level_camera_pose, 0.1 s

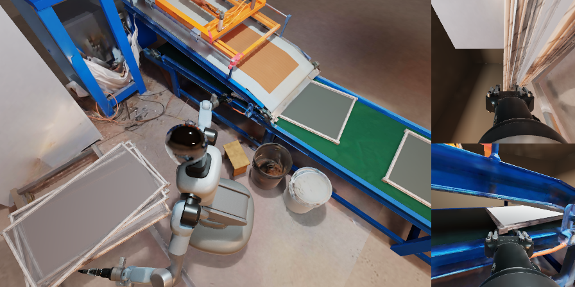R 157 1431 1357, 80 19 57, 58 0 -82, 48. L -780 1506 43, -100 1 6, 1 100 -1, 48. Camera 1947, 0 85 52, 100 0 0
R539858589580519557558500418048 L305876261400501506501600499048

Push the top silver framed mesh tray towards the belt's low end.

R551857586582518554555500416048 L305876261400501506501600499047
